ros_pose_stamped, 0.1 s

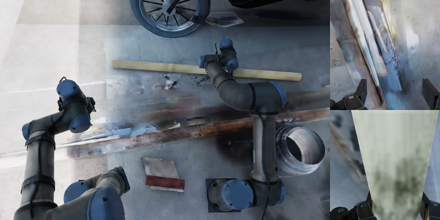R 791 -512 28, -7 -40 -91, 99 -14 -1, 52. L 367 335 259, 0 0 -100, 99 -13 0, 71. Camera -6 1 1254, 39 -3 -92, -1 -100 3
right_pose: {position: {x: 0.7909, y: -0.5122, z: 0.0281}, orientation: {x: 0.739, y: 0.641, z: -0.160, w: 0.133}}
right_gripper: {position: 0.0519}
left_pose: {position: {x: 0.3670, y: 0.3349, z: 0.2592}, orientation: {x: -0.750, y: -0.661, z: 0.000, w: 0.001}}
left_gripper: {position: 0.0709}

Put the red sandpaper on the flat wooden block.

right_pose: {position: {x: 0.7968, y: -0.5099, z: 0.0282}, orientation: {x: 0.725, y: 0.657, z: -0.158, w: 0.137}}
right_gripper: {position: 0.0140}
left_pose: {position: {x: 0.3669, y: 0.3349, z: 0.2593}, orientation: {x: -0.750, y: -0.661, z: 0.000, w: 0.000}}
left_gripper: {position: 0.0710}
